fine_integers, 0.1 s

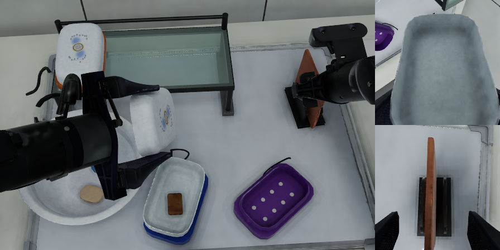R 443 -238 110, 53 7 -85, 12 -99 -1, 63. L 289 44 267, 48 -75 -45, 77 12 62, 77. Camera 2 7 729, 52 -2 -85, -5 -100 -1
44327,-23769,10989,-29752,-1676,-8544,6279,28905,4360,26738,15808,12989,-1406,7664

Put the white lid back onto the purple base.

42369,-22551,15167,-29224,-483,-7725,10019,28898,4354,26741,15802,12996,-1414,6572
